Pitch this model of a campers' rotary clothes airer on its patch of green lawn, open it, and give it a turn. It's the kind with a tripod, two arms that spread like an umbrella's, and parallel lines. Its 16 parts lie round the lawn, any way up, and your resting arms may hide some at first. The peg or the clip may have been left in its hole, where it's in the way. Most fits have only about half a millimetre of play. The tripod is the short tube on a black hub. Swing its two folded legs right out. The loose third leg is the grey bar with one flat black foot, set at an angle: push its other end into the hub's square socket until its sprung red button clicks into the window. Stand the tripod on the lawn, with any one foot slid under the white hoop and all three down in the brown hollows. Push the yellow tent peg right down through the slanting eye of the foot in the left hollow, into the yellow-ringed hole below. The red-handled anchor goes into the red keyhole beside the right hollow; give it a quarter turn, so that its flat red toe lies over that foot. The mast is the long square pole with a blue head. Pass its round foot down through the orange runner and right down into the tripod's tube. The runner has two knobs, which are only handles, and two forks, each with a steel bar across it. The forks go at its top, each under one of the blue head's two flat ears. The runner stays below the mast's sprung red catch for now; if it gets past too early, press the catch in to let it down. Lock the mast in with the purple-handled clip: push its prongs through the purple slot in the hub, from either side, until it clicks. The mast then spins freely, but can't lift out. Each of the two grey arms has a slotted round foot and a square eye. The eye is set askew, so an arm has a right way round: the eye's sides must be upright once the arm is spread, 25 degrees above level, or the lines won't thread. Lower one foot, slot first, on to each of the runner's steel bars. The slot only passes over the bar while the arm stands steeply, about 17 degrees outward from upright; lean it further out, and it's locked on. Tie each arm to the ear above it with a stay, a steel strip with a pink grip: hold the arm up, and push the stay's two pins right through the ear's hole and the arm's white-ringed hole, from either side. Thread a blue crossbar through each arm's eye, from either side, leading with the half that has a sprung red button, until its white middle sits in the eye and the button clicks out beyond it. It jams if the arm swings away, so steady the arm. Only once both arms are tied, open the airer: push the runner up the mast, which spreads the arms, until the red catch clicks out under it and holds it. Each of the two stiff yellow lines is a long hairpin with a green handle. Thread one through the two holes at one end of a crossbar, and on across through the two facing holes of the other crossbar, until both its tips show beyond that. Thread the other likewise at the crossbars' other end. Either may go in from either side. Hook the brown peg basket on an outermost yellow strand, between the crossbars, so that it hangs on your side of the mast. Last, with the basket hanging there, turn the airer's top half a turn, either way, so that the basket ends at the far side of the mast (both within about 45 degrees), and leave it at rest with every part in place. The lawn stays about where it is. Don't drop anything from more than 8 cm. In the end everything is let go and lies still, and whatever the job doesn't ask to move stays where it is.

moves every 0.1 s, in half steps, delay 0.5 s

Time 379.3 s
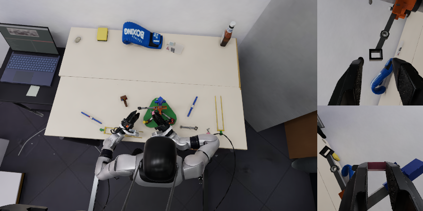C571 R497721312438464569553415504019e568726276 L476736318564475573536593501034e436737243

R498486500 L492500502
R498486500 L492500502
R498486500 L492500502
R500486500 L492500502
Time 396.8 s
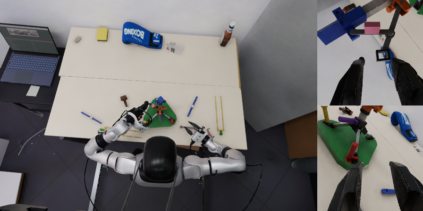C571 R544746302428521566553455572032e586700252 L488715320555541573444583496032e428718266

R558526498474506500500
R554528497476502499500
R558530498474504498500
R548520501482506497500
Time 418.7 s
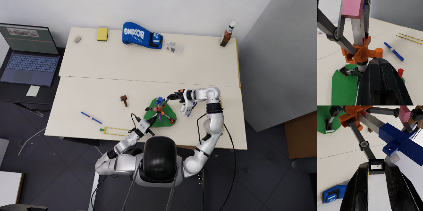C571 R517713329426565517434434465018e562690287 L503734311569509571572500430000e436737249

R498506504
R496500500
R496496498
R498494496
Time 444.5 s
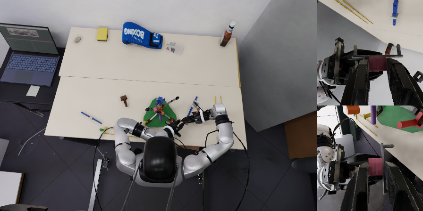C571 R535737305411544490544590500018e576700276 L537738304570545555429536561019e461718295

L500494506
L500494508
L500494508
L502494506
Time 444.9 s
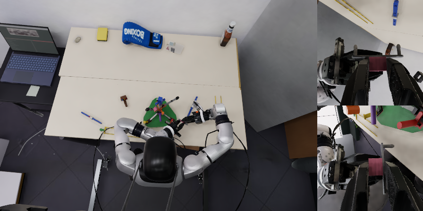C571 R535737305411544490544590501018e576700276 L537738304570545555429536561019e461718295

L502494506
L500494506
L500494508
L500494506
L502494506
L502494506
L502494506
R500500500500500500514 L500494506
R500500500500500500513 L500494506
R500500500500500500510 L500494506
L502494504
L502494504
L502494504
R512496501 L500494506
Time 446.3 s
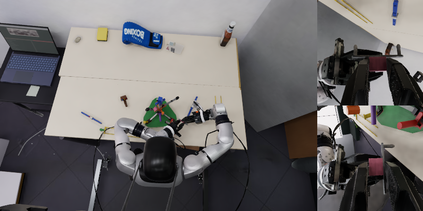C571 R535737305411544490544590501029e576700276 L537738304570545556429535561019e462719295

R520492503 L500494506
R528494502 L500494504
R522500503 L500494504
R520500503 L500496504
R520500501 L500496504
R522498503 L500494504
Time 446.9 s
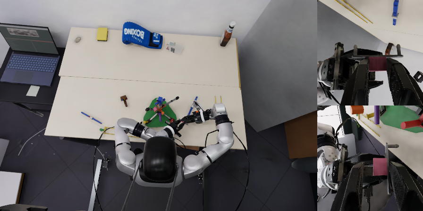C571 R536735305410542489543590501030e576700276 L537737304570544556429536561019e462719295

R524498503e498482500 L500496504
R524498503e496480502 L500496504
R520504499 L500496504
R512506497 L500494504
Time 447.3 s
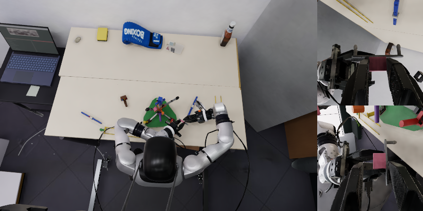C571 R538734306410542489543590501030e576698277 L537737305570544556429536561019e462719295

R508504500 L500494504
R506502502 L500496502
R506502502 L500496502
R506502502 L500496502
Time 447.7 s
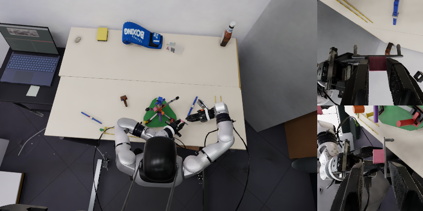C571 R541733306411544489544590502030e575696277 L537737305570544556429536561019e462719295

R506502502 L500496502
R506502502 L500496502
R506504502 L500494502
R506504502 L500494502
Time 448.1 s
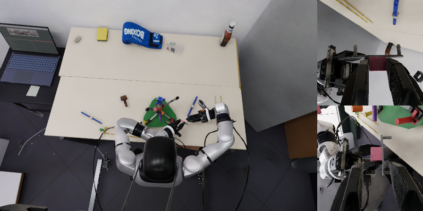C571 R542733306411544489544590501030e575696277 L537737305570544556429536561019e462719295

R506504502 L500496502
R506504502 L500496502
R506504502 L500496502
R506504502 L500496502
R510502505509500491500 L474508498500502494490
R515500509519500487500 L447520493501502490490
R515496511525498484500 L435526486501504488490
R505496512527496484500 L443526477501508484490
R501498514529496482500 L441528482501506482490
R499498512525496484500 L451524483499506482490
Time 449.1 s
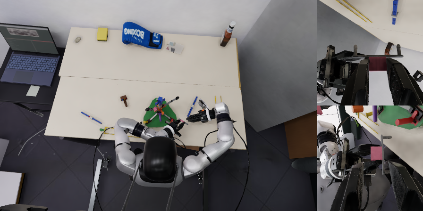C571 R542733306411545490545589502030e576695276 L536738305570543556429536561019e458719293

R495500512529496482500 L455514485497504482490
R495500512535494480500 L453508487495504480490
R491498515539494480500 L453504489493500482490
R489500515541492477500 L465498490491500485490
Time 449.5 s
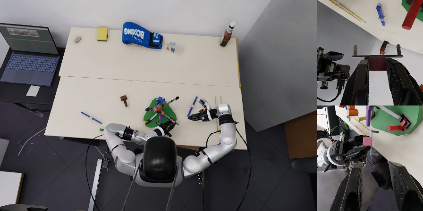C571 R544733308417555496554583516030e577693273 L523744305573538557431542560019e445721286

R489500517541492477500 L473496490491500487490
R489500517541494477500 L471498492487498489490
R489498517541494477500 L471496492487498489490
R487498515541494477500 L473492492487498487490
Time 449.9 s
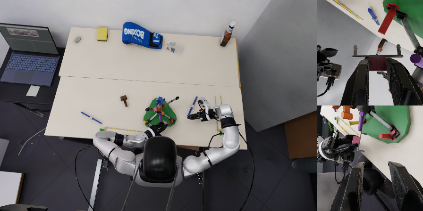C571 R544733310425565505563570533030e579691269 L513746304576532556436549559019e435720278

R489500515541494475500 L471486492483496485490
R489498515541492477500 L467482492481494483490
R489498517541492477500 L456470497477494477490
R491500517541494475500 L446462501472494472490
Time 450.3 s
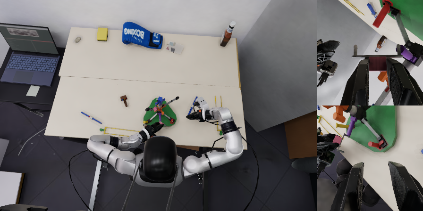C571 R543733312434573519570550550030e581690264 L508745304578528556439555557019e430715273

R495502516541496475500 L443456516476494465490
R497502514539496476500 L447456525479498459490
R499502512529496482500 L461472522484498469490
R497502512529496482500 L460480533488498473490
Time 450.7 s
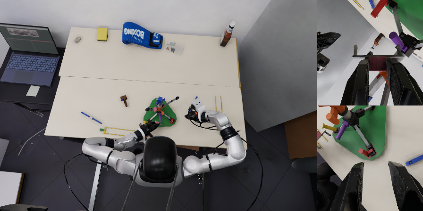C571 R541733314443575534573527563030e583689260 L501741304579525556443564551019e427708268

R497502516535496478500 L460476541492502470490
R495502516539496476500 L457480547494500472490
R497502516540494473500 L461484545497500476490
R497502514540496473500 L470490536499500480490
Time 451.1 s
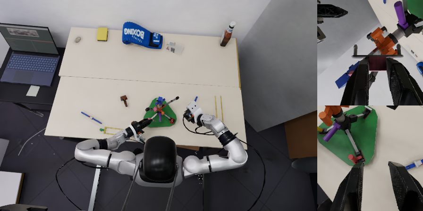C571 R539733316452573548573503568030e583689257 L492733308582515556456579543019e425699263

R497502514540496473500 L474492534501500484490
R495500516540494473500 L476492532501500484490
R493500516540494473500 L476492534501500486490
R493500516542494473500 L473488542503500482490
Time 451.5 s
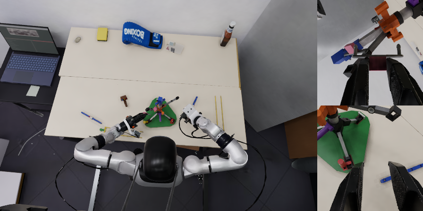C571 R538733318459567562570479569030e584690256 L487728315585502553471585543019e425698264

R491500515541494475500 L469484550505502478490
R491500517541494475500 L464478564506502470490
R491498517541494475500 L459474575508502465490
R497500510529496480500 L463480556507498476490
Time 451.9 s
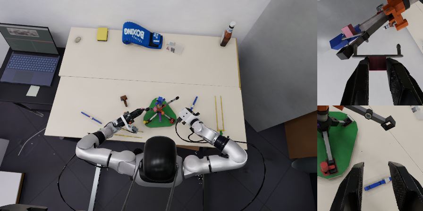C571 R538733321467556576563453562030e584692258 L484727320586493551481587545019e426700267

R497498512529496480500 L479480551507498478490
R493500514533496478500 L499474550508500473490
R489502517535494478500 L530478536507500480490
R495500518533496480500 L537484518503494490490
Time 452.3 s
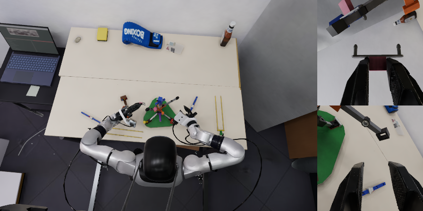C571 R535734323471542586553432550030e583695262 L481724329586476546498587550019e429706273

R499500518527498482500 L544488501502494496490
R499500512519500487500 L538490500
R499500512515500489500 L530494500
R497502514513498491500 L526494500
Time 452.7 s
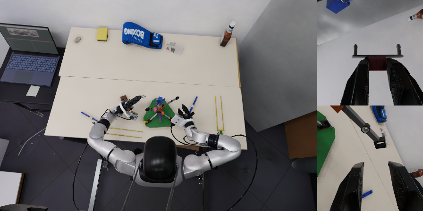C571 R533734326472529592543418539030e582699267 L483721337583463542511584553019e433711279

R497504514512498493500 L522494501
R497504510510498493500 L518496501
R497502508510498495500 L514496501
R497500508510498493500 L512496501
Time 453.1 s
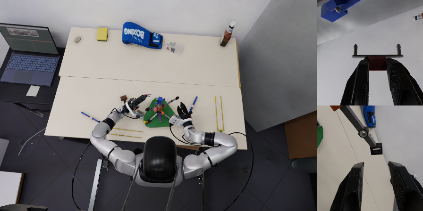C571 R532733329474520594536411528030e580702271 L491720336582462543511584554019e435713281

R498502508508498496500 L512496501e502512498
R496502506508498496500 L514498499e502512498
R496500504508498496500 L510496499
L504492502
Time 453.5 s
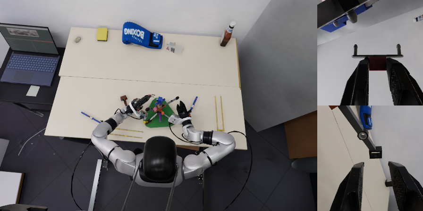C571 R532734331473515595532408524030e579704273 L495720335581461543511584554019e436714282

L500494504
L498496504
L498496504
L498494504
